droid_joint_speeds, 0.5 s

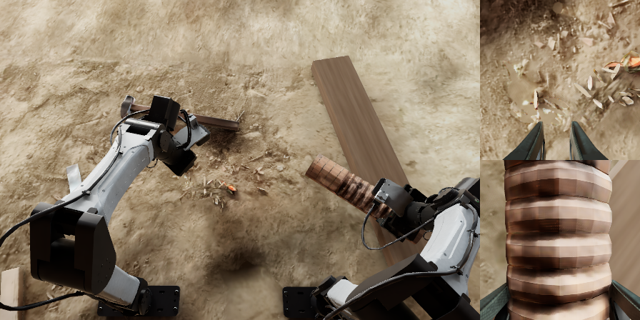R joints -51 84 58 -58 -21 -105, 213 -395 112, 34 15 -93, 79 -58 20, 72. L joints -12 99 73 -51 11 30, 346 123 105, 17 -23 -96, -69 -72 5, 22. Camera 27 -22 853, 40 0 -92, 1 -100 0

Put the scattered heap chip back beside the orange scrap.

[-0.24, 0.63, 0.67, -0.42, 0.17, -0.16, 0.44, -0.01, 0.28, 0.26, -0.19, -0.16, 0.08, 0.77]
